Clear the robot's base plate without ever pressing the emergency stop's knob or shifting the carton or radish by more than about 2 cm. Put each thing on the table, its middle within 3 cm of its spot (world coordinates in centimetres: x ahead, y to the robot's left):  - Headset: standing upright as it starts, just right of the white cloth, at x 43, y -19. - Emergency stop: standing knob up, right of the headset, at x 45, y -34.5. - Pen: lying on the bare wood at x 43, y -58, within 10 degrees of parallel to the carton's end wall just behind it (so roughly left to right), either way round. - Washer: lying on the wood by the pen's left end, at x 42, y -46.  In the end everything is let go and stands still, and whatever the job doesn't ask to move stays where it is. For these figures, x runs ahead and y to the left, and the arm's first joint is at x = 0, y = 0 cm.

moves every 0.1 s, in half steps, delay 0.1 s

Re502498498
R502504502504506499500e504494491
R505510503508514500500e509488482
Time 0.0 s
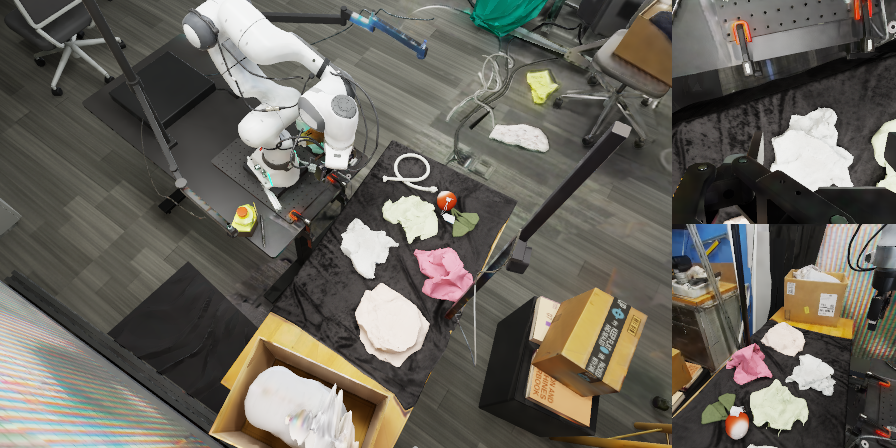C563 R500802450492600505577503563088e416710524

R507518507515524501500e516480468
R512526508519532502500e524472455
R516532509525542503500e531464441
R520536508527550505500e541460427
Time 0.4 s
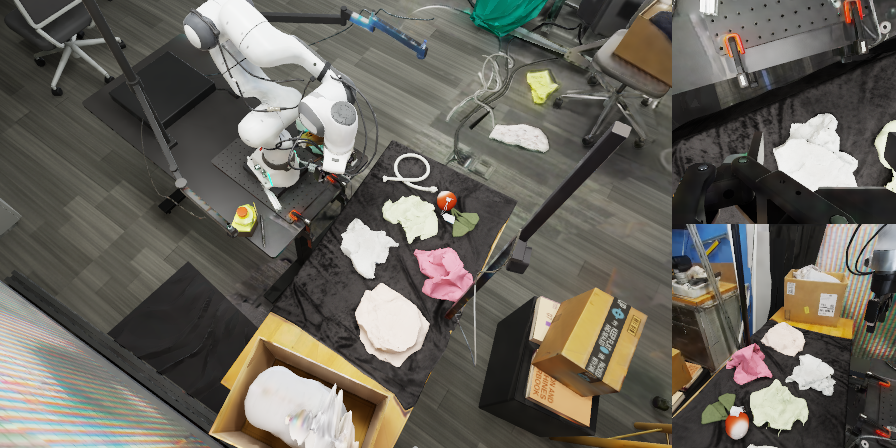C563 R499806451492599513585500553088e419708520

R525540505530558508500e551456415
R525546503533566514500e560454403
R524552499536574519500e571454392
R522560496538580525500e584458386
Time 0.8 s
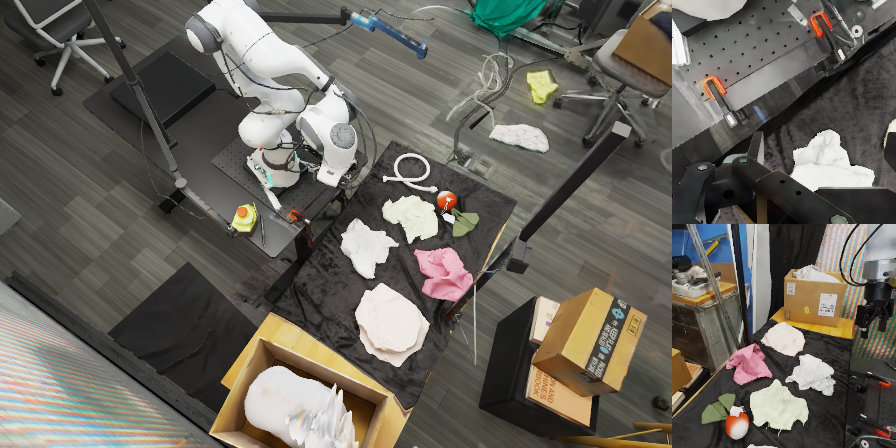C563 R501812453493595530597499525088e425703510

R517568491537586534500e595462380
R511574486537590542500e605470378
R504582481534594548500e612480376
R495588474533598557500e619490377
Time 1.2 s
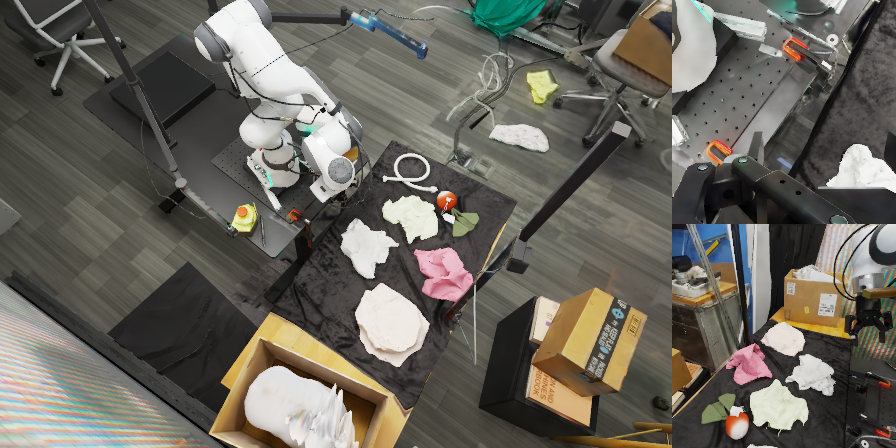C563 R501822453496587550597515482088e436699496

R484594471531600563500e625500380
R473600465528602572500e632512383
R461604459524602579500e635522388
R448606453520600584500e636534394
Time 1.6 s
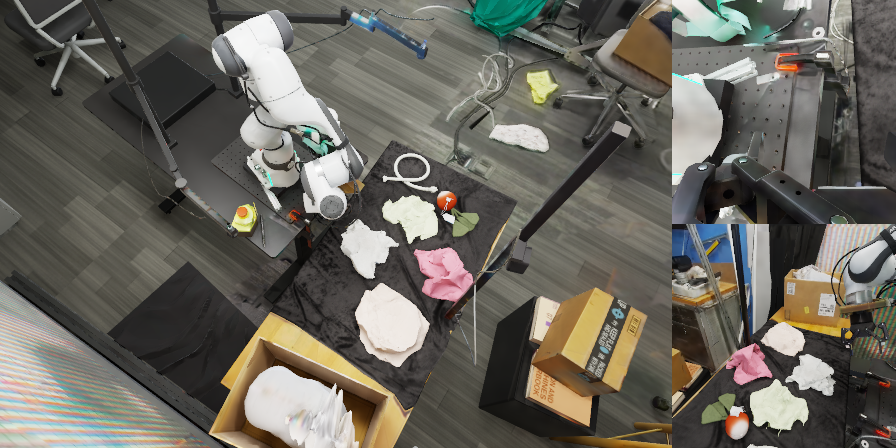C563 R496836451499577564567548444088e451699480

R433606448515600587500e635544400
R419602442511598589500e635554410
R409596438506596593500e634562423
R400590434500592594500e631570432
